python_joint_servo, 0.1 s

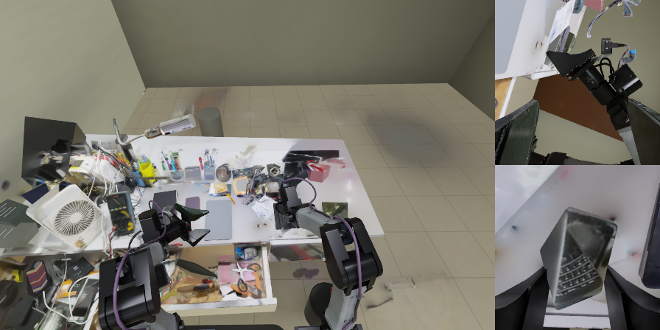R joints 14 105 61 -15 6 9, 389 -144 17, 51 3 -86, 6 -100 0, 50. L joints 17 92 35 23 60 -71, 348 168 128, 65 -70 -28, 34 -6 94, 84. Camera -88 14 886, 69 -1 -73, -3 -100 -1
right.servo_j([0.240, 1.840, 1.056, -0.259, 0.098, 0.159])
right.gripper.move(0.050)
left.servo_j([0.302, 1.612, 0.614, 0.394, 1.051, -1.238])
left.gripper.move(0.084)

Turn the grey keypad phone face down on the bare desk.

right.servo_j([0.239, 1.845, 1.051, -0.275, 0.093, 0.161])
right.gripper.move(0.008)
left.gripper.move(0.085)
